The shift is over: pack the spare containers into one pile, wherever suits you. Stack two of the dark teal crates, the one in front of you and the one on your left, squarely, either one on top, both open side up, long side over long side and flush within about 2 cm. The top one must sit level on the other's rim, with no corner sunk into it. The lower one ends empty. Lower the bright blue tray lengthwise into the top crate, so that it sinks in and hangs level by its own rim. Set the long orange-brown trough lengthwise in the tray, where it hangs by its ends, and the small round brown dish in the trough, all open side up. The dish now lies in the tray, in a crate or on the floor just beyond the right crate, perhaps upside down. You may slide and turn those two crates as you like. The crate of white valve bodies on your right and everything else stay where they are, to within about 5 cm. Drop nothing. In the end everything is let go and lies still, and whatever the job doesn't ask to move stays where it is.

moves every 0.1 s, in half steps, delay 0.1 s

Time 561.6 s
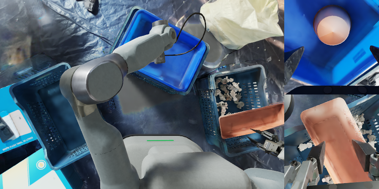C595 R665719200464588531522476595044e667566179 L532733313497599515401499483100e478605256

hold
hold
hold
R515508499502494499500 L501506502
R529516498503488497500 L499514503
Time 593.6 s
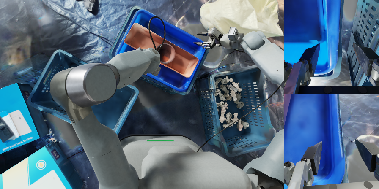C595 R602748333441576527541499591055e661635242 L504747292475596511458499409054e475603254

R486520509e472506521 L496528506e521510509
R489520504 L495526504e522506509
R494516507 L491520505501498502500
R494514502 L495516504
R494510502 L497514503
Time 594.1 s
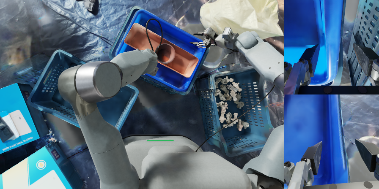C595 R600752335441576528541499591055e656637246 L503752293475596510459499409054e478606256

R492508503 L497512503
R491508503e480500514 L497514503
R491508503e478498515 L497514503
R498510501 L499512503e512500504
R501504502499498498460 L499506503500500500460e511496502
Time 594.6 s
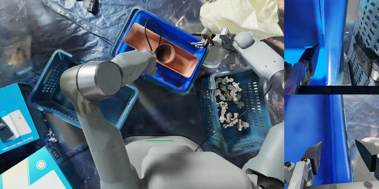C595 R598754335441576528541499591055e653638248 L503755293475596510459499409054e478608257

R501500502500498500460 L499500503502500499460
R500500500500500500460 L500498504502500499460
R502502499500500500475 L497500499500500500475
R502502499500500500477 L497500499500500500478
R502502499500500500477 L497500499500500500478
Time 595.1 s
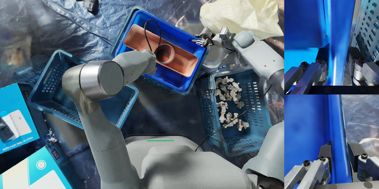C595 R597754335440575527540499592023e653638248 L503755293475596511459500409023e479607257

R502502499500500500477 L498500501500500500478
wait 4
R502492499 L498492501
R502484499 L498484501
R502458499 L500458500
R502432506 L500436504
R499398515 L500408511
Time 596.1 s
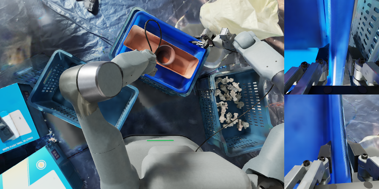C595 R598751332441577525540501592024e655633246 L503749291476597509458498409023e478602254

R499376520 L499390513
R500366517 L500380511
R499362515 L499378509e496410450
R499362515 L499378509e498414448
R497362516 L495378510
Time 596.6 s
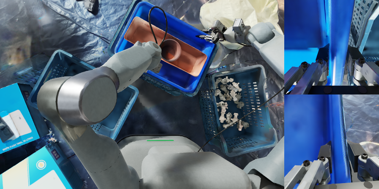C595 R598723333441577525540501592023e661616241 L503722292476597510458499409023e475583244

R497362516 L497378510
R499360515 L496376508
R499360515505500502490 L496376508
R499360515507500502490 L496376508
R475372503507502502490 L471390498
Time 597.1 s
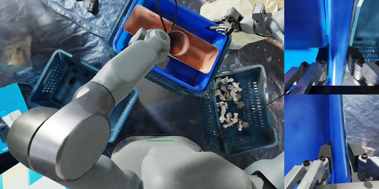C595 R597694333441577524540502592024e664603234 L503693291476597509458498409023e471567229

R452382490507502502490 L448400487
R421420472505500502490e511474472 L415438467
R404452461505500502490e510486481 L399472457
R395474453 L391492449
R396478451 L391494449e423512424
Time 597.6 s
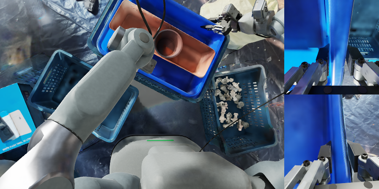C595 R579682323441577525541502591023e665595230 L483680283477597511457500410022e458562210

R397476453505500502490 L392494450501500504490e423520420
R397476453 L391494449
R399476452e471468509 L393494446
R399476452507498502490e464464511 L394494445
R402478449506500500490 L396492445
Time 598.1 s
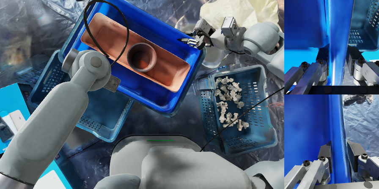C595 R553681309441577526542501591023e660591233 L457680270476596511456500410022e441567188

R401480447 L396492443
R403480446 L395490441
R403480444505498502490 L393490442501498502490
R404482442e440464516 L394490439
R404482442e433460516 L394488439
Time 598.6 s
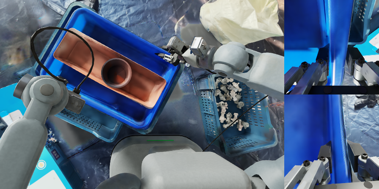C595 R529682293442577526543502590023e648586238 L433681254477597510455499411022e435573164

R406480441507500502490 L395486441
R405480439505500502490 L392484440504498505490
R404480437 L391484436504498505490
R402480436 L391484436504496505490
R410482442505500502490 L397486442502494506490
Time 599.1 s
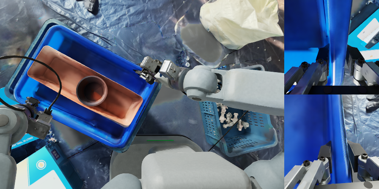C595 R507681276443577527544500590023e631582244 L411681237478597511454500411022e438574147

R419486447e443516525 L406488447501494504490
R446498469504498505490e473534529 L432500467503496503490
R469510486502498506490 L456510484504496505490
R487510500 L476508498502498506490
R493504505 L479500501502498506490
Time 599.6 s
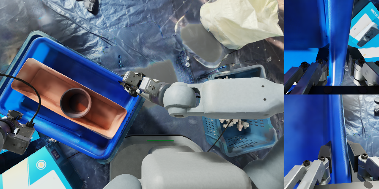C595 R496685267442577528543500590023e621585249 L400685229478597511454500411023e440576141

R494494507e510524511 L482490504502498506490
R494490507e512522508 L482486503502498506490
R494484507 L482484503502498506490
R494482507 L482484503502498506490
R494482507 L482484503502498506490
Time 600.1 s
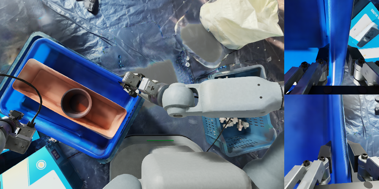C595 R496686267443577528543499590023e621588250 L400686229478597511454500411023e439577141

R494486507 L482484503502498506490
R496490506 L484488502
R498494505 L487492500
R500496504 L489494500
R500498504 L489494500
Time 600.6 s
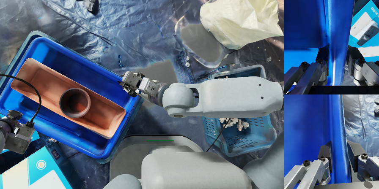C595 R495684268441576529543499590023e621589251 L399685230477597512454500411023e439577141

R500498504 L489494500
R500498504 L489494500
R501498504 L490494502
L490494502
L489494500
L491496499
L491496499
L491496499
R498506505 L487502499
R494512507 L480510499501496502490
R492518507 L482514496
R496520508499498498490e504540518 L483514495
R500518506e511544519 L486510497
R502514506 L489506500
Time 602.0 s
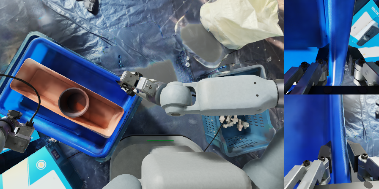C595 R493687269441576528541499591023e621593252 L398688230477597512455500411023e438577142

R504510505 L489504498
R504508505 L489502500
R504506505500502500528e507520506 L491500499499498503528
R504506505500502500528e508518505 L490500497499498503528
R504506500499502498523 L497502497500498500523
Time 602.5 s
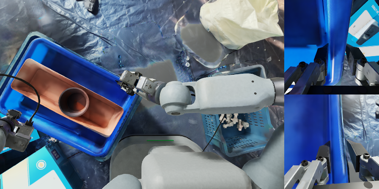C595 R493687270441575529543499591035e622596254 L395688230474596511457499410035e438578142

R504514488497498497507 L515510501500502494507
R503512490 L518510502500502494500
R502510495 L511508502
R502506495 L509506501
R501504497 L506504500
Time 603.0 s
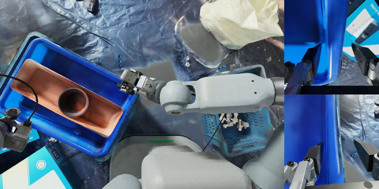C595 R494688270441575529543499590050e623596254 L395688229475596511457499410049e438577142

R505490496 L506492500
R509478495 L506478500
R514446493 L505444496
R521424488 L507420495
R523412487 L503410497
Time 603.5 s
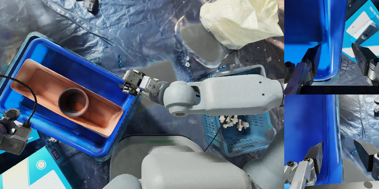C595 R497680268442576528543499590050e627593251 L398679229477597511457500410049e442574140

R522412485 L503412497
R515434490 L501434497
R509454495 L497456499
R505480496e504472482 L499480498
R499490498e497476486 L496490500
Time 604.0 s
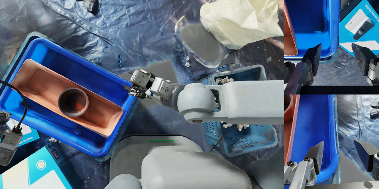C595 R501666266441576528542499591050e633585245 L399665228476596511457500410049e449569138

L497496499
hold
hold
hold
hold
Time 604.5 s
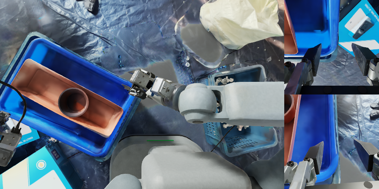C595 R501666266441576529542499591050e633583244 L399665228476596511457500410049e449569138

hold
hold
hold
hold
hold
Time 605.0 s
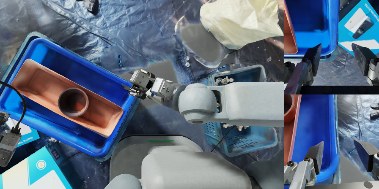C595 R501666266441576528542499591050e633583244 L399665228476596511457500410049e449569138

hold
hold
hold
hold
hold
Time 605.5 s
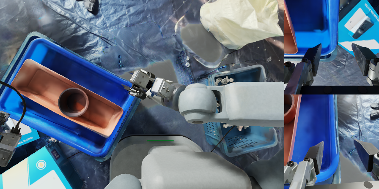C595 R501666266441576528542499591050e633583244 L399665228476596511457500410049e449569138

done
